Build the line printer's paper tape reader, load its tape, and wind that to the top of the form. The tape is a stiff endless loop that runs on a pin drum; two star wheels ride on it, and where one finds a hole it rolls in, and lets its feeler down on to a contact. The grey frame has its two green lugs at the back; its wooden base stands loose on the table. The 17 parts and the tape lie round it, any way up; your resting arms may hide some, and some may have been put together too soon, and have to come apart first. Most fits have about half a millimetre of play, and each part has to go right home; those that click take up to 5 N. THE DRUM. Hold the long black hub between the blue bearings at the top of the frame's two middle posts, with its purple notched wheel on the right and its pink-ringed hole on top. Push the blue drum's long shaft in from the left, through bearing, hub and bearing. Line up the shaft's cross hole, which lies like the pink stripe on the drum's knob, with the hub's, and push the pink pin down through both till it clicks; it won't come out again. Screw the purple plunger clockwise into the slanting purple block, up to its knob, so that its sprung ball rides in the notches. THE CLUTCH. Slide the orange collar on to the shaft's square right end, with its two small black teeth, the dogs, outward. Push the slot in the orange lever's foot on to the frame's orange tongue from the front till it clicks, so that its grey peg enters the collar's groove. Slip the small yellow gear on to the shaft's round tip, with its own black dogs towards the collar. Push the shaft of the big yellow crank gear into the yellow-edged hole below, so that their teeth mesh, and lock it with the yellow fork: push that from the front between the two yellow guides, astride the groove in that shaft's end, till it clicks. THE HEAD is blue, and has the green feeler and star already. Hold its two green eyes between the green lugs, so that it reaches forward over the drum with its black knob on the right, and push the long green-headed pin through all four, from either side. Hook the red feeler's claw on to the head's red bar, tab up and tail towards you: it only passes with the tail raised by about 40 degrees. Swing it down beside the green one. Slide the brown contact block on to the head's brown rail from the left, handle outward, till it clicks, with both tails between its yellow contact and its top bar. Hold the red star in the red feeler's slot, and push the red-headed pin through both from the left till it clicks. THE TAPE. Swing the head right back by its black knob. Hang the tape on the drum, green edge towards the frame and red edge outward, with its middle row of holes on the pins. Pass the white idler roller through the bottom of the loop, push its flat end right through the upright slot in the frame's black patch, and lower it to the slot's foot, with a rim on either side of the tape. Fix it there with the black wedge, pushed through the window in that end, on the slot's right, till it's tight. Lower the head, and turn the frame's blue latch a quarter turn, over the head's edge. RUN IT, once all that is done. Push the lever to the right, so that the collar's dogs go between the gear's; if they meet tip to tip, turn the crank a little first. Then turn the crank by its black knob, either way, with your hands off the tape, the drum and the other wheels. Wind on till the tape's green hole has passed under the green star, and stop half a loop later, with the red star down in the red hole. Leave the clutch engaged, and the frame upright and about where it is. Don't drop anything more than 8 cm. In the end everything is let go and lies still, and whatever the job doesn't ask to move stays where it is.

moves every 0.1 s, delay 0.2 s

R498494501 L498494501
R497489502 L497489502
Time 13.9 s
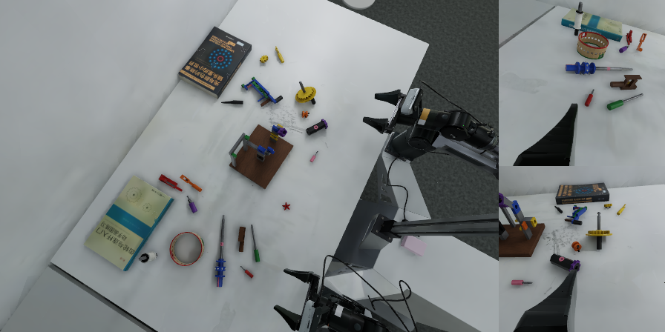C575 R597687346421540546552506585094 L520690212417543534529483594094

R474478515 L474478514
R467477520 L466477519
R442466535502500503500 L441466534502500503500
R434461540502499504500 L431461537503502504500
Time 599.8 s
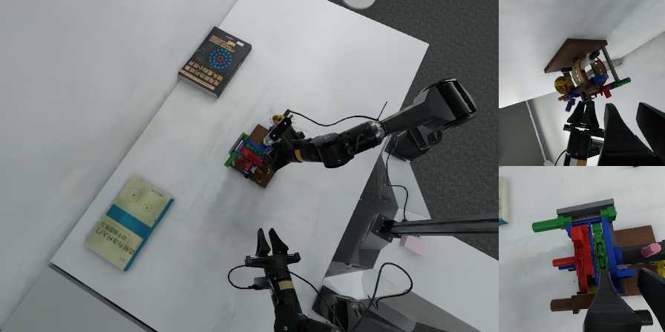C575 R514679308448581527563515576034 L510677250481547586406465498027

R513480496
R515478493
R516477492
R516476492
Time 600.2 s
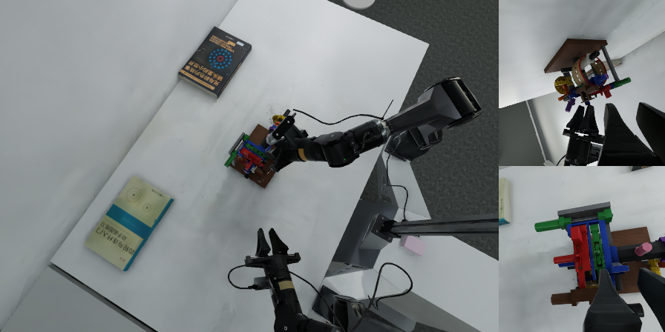C575 R517674307448581528563514576034 L510677250481547586406465498027

R516475492
R524478499498499495500
R532483506497498490500
R540503522491496482500
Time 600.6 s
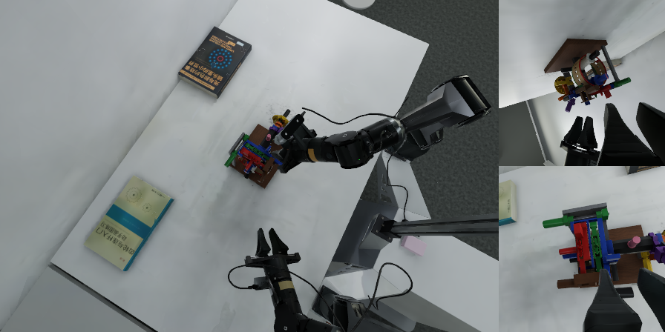C575 R522668305450582527563514576034 L510677250481547586406465498027

R543521535486495476500
R543532540479494475500
R543535535474492477500
R538527527470492486494
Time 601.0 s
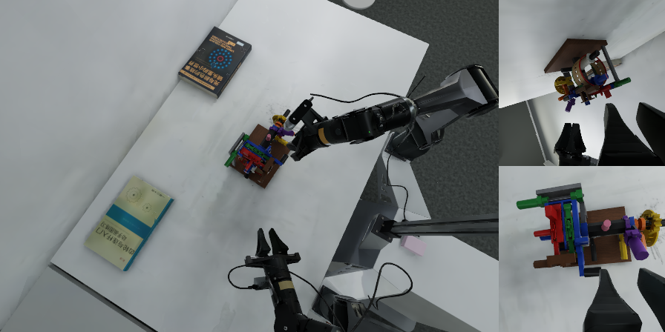C575 R533672314467594514563511577034 L510677250481547586406465498027

R532518521468493493494
R521506519466496505495
R513498519464498513500
R501493520468502522500
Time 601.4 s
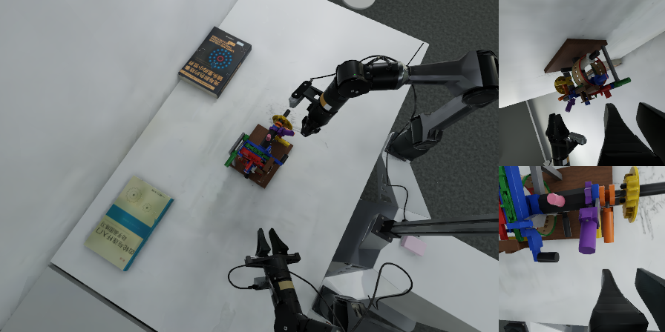C575 R544680325480596479562530573028 L510677250481547586406465498027

R491490520473505527500
R482500509483506522500
R477510498491505516500
R480515490496503508500
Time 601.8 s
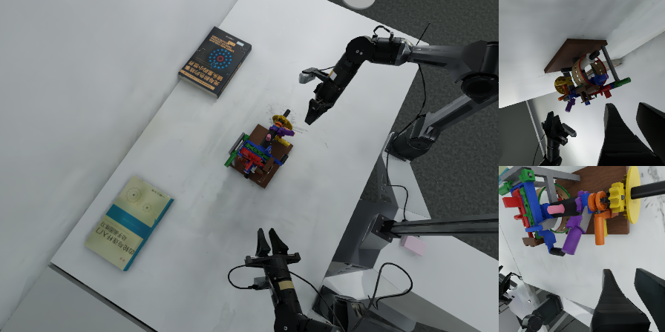C575 R544679332457576452554565554027 L510677250481547586406465498027

R486519489498502503500
R493513491
R497508494
R499505496
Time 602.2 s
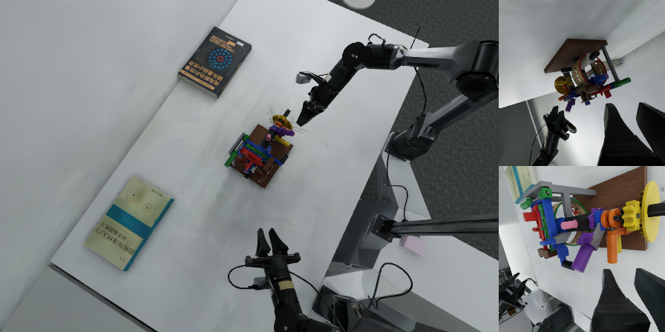C575 R538683329450572451551570551027 L510677250481547586406465498027

R500504497
R500504497
R500504497
R500502498
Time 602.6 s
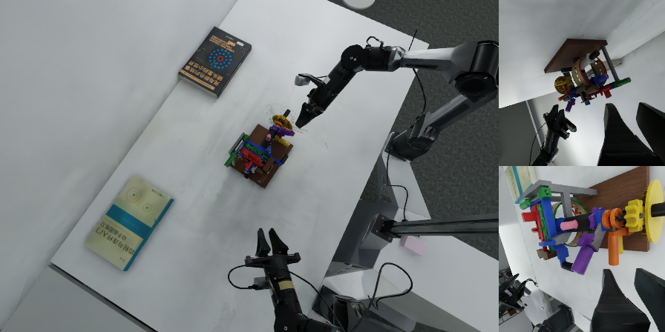C575 R538683329450572451551570551027 L510677250481547586406465498027

hold
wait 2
R496505496
R492509493500499500500
R492509494
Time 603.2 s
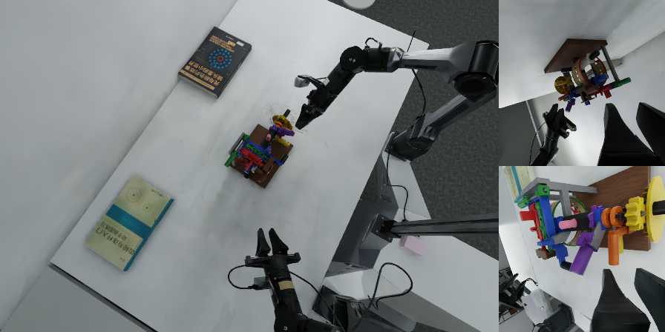C575 R538684328451572451551570550027 L510677250481547586406465498027

R493509494
R493507495
R493507495
R494507496
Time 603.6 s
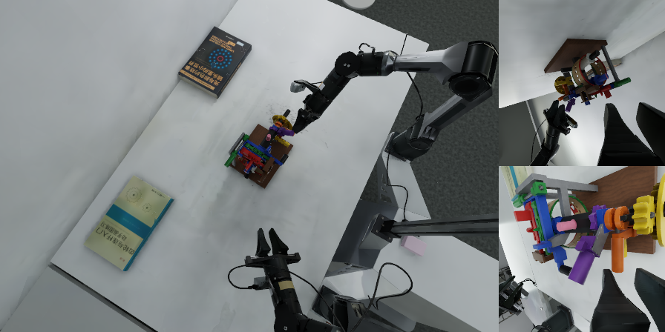C575 R535687325451572450550570551027 L510677250481547586406465498027

R496505497
R496505497
R496505496
R496505496
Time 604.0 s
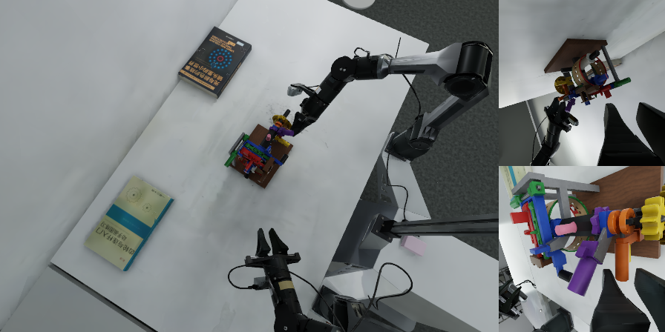C575 R534689324451572450550570551027 L510677250481547586406465498027

R498503498
hold
R500500500500500501473
R500501500500500500473
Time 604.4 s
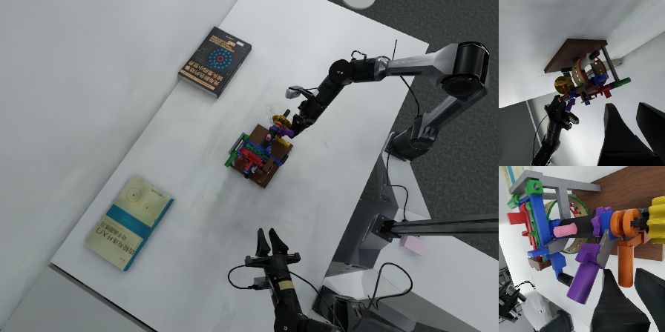C575 R533690324451572450550570551027 L510677250481547586406465498027

R500500500501500500486
R500500500500500500488
R500500500500500500488
R500500500500500500488
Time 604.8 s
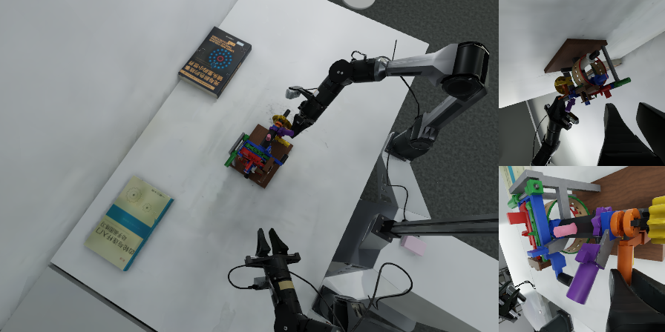C575 R533691323451571450550570551012 L510677250481547586406465498027

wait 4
R501500501498500502490
R501500502495500503490
R502500503493500505490
R502500503491499506490
R502500503491499505490
R502500502492499505490
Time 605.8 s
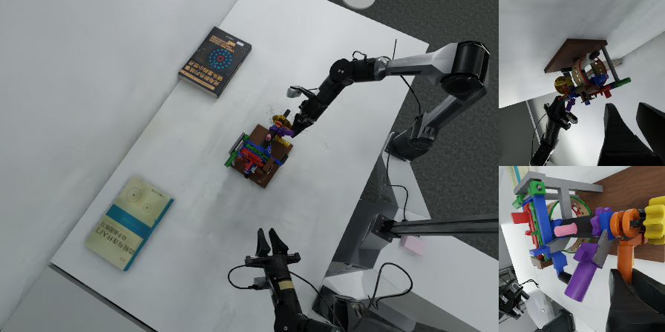C575 R533690324448566447547575547012 L510677250481547586406465498027

R501500502493500504490
R501500502493500504490
R501500502493500504490
R501500502493500504490
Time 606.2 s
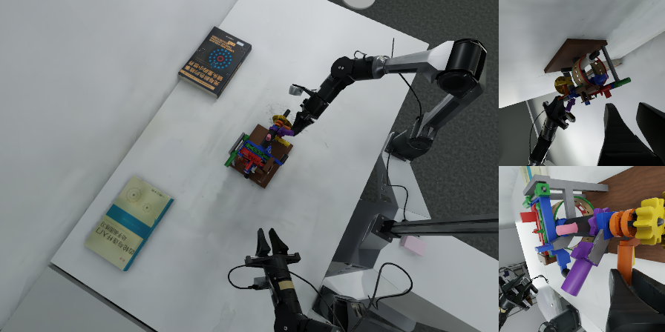C575 R534690325445560442543580542012 L510677250481547586406465498027

R501500502495500502490
R502501502497500501490
R502501503
R503501504
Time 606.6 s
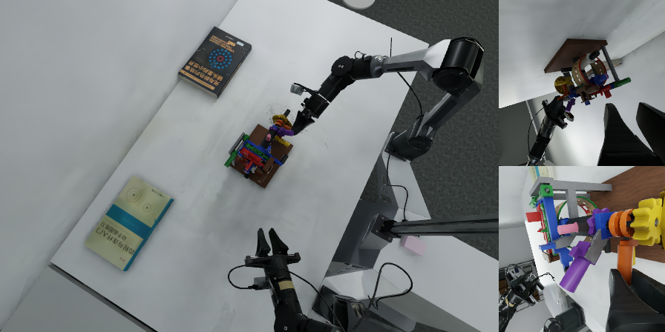C575 R534690325443556439540583539012 L510677250481547586406465498027

R503501504
R504501505
R503501505
R503501505
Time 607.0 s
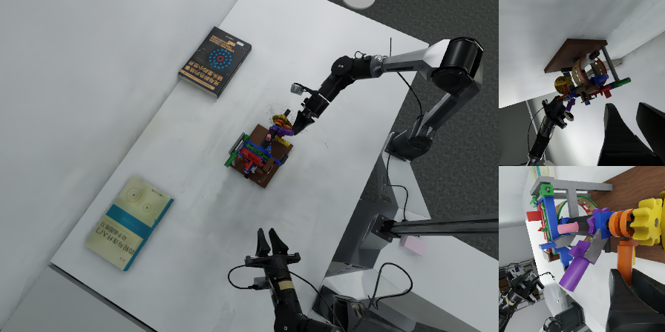C575 R534690326443555439539583539012 L510677250481547586406465498027

R503501505
R503501505
R503501505
R503501505
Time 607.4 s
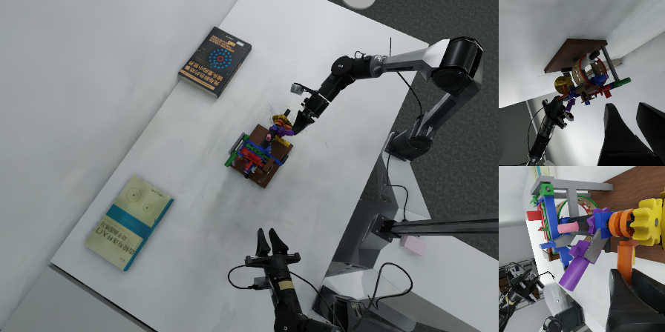C575 R534690326443555439539584539012 L510677250481547586406465498027

R503501504
R502501504
R501500502499501499490
R499499499500500500490
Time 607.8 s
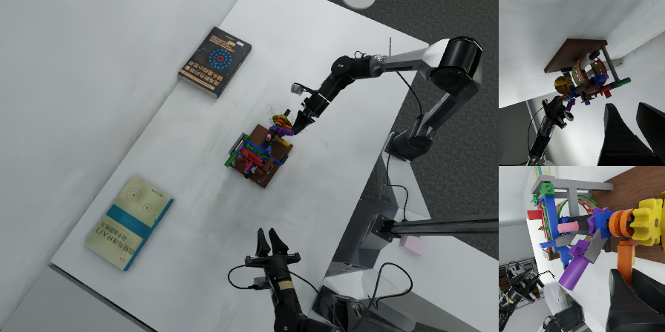C575 R535690326443554438538584539013 L510677250481547586406465498027

R499499499500500500514
R499499500500500500507
R499499500500500500505
hold
R499499498
R499499497
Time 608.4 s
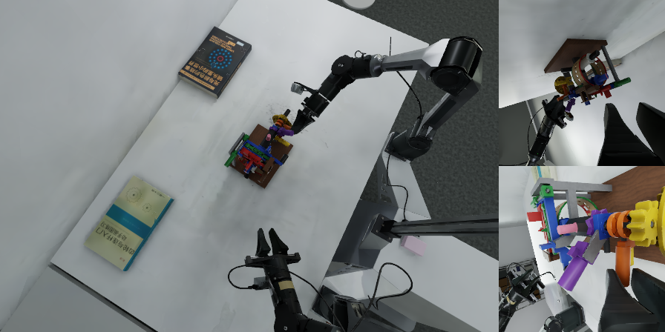C575 R535691326443554439539584538019 L510677250481547586406465498027

R499499497
R502498501
R504495505
R509492508
R513488511
R515484513
R516483514
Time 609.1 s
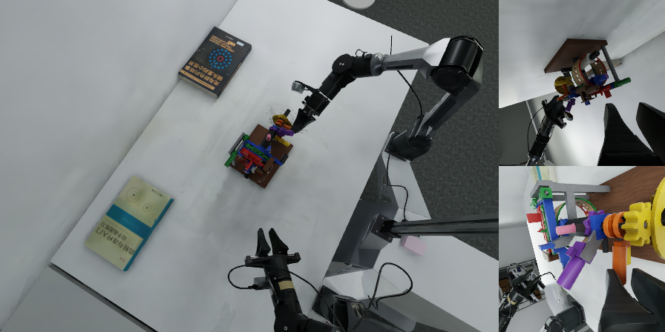C575 R537689329443555439540584537019 L510677250481547586406465498027

R517482514500499500500
R517481515
R514483517497505496500
R511486518494510492500
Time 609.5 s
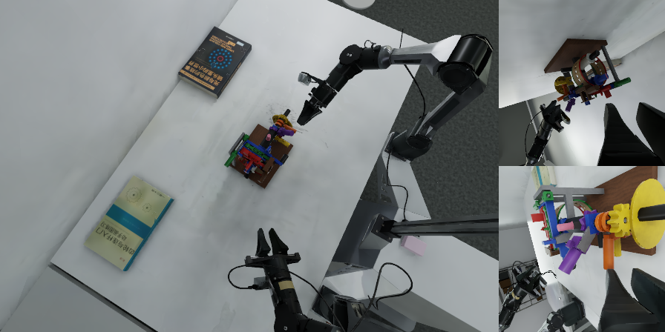C575 R541686334443555439541583537019 L510677250481547586406465498027

R506491518489517488505
R503495518486521485505
R500498518484525483506
R498500520483528482500
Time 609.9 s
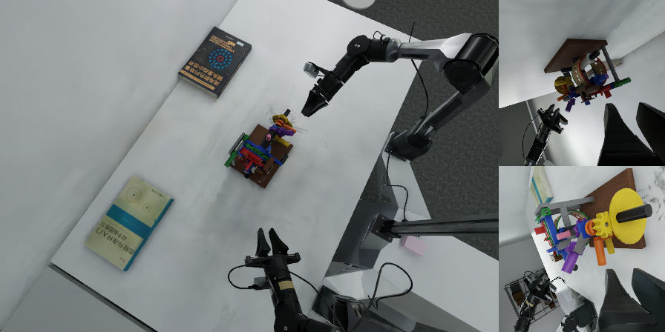C575 R543684341440556443559579516024 L510677250481547586406465498027

R498503521483530482505
R498504521482531482500
R497504519483529484500
R495504517483528486500
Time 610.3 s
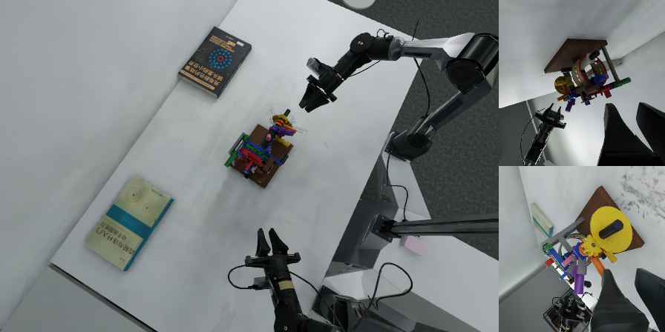C575 R543686346436559451573567485029 L510677250481547586406465498027

R492506511487522490500
R488508506489518493500
R487509500494511496500
R487511495496506498500
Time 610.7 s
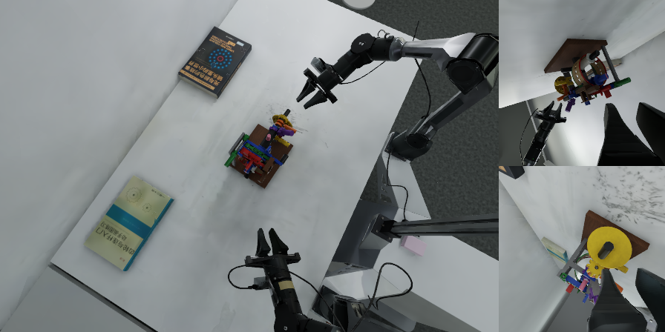C575 R540689351432561460573551454029 L510677250481547586406465498027

R491508495498503499500
R495504497
R498502499
hold
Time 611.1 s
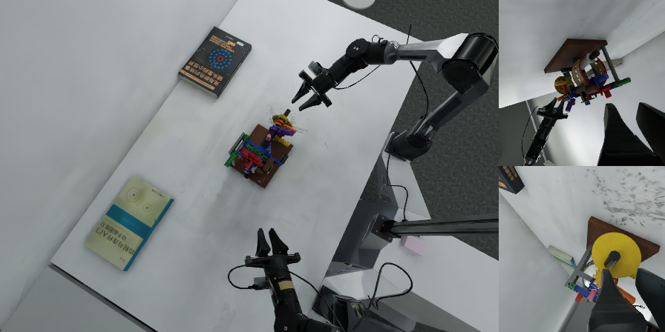C575 R538691350431561461572549450029 L510677250481547586406465498027

hold
hold
R495503496
R491506493
R488508491501499501500
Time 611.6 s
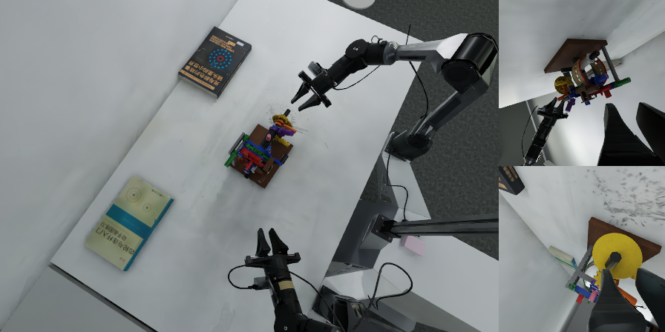C575 R537692350431561461571549450029 L510677250481547586406465498027

R488508492
R490506494
R492505496
R493504497
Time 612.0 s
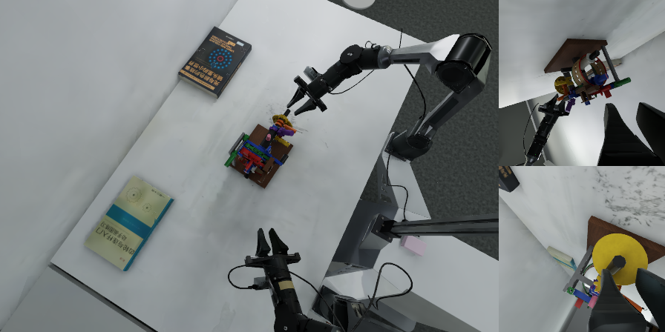C575 R534695347431561461572549450029 L510677250481547586406465498027

R493504497
R492504497
R492503498
R492502498
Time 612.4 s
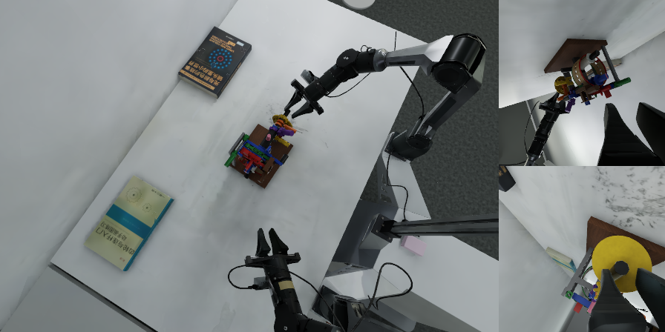C575 R532697345431561461572549450029 L510677250481547586406465498027

R494500499
R495498501
R496497502501499501476
R497497502501499501476
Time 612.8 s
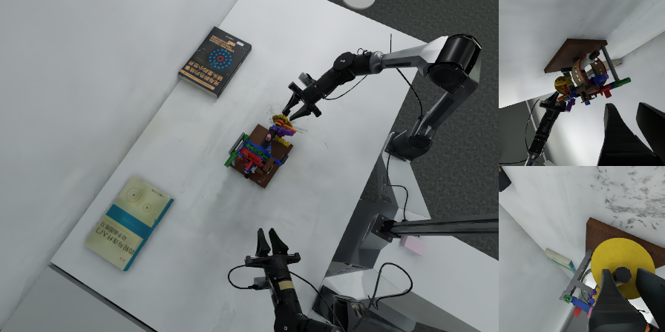C575 R531698345431561461572548450029 L510677250481547586406465498027

R498497501501499501488
R499497501501499501493
R499497501501499501493
R499497500501499501493
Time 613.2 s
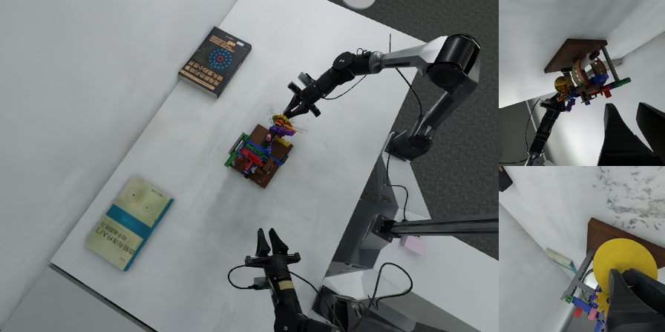C575 R531698345431561461572549450013 L510677250481547586406465498027

R499498500
R499498500
R499498500
R500498500
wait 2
R503499497
R507499495
R507499496
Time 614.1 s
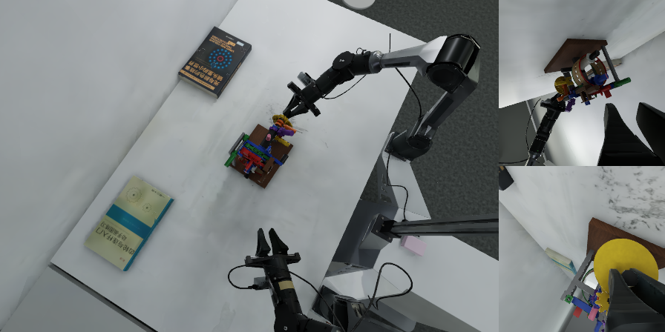C575 R530698345431561461572550451013 L510677250481547586406465498027

R508501495
R509503494
R509503493
R509505494
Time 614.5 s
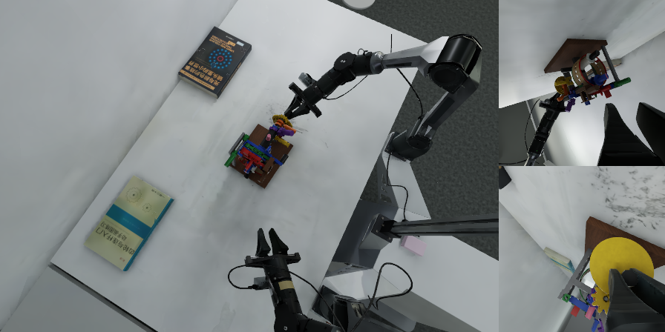C575 R532698344431561460572550451013 L510677250481547586406465498027

R509507495
R508507495
R508509495
R508511496
